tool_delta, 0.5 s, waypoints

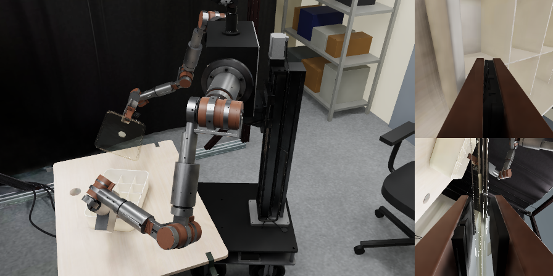R -399 987 1619, 3 0 -100, 45 -89 1, 10. L -356 1077 1039, 6 81 58, 8 -58 81, 0. Base. Camera 1153, 0 56 83, 100 0 0

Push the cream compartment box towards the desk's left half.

R509479496499502524490 L488486491501503497500 B500500500
